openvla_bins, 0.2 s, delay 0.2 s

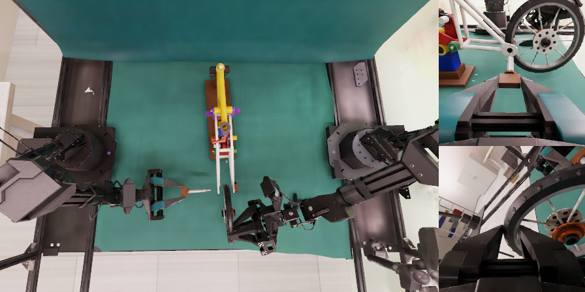R 34 231 597, -94 31 10, -4 -42 91, 17. L -115 141 691, 100 -7 3, 7 98 -20, 27. Camera 793, 2 -22 -97

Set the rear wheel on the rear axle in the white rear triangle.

128 124 131 128 128 128 0 128 128 128 128 128 128 0
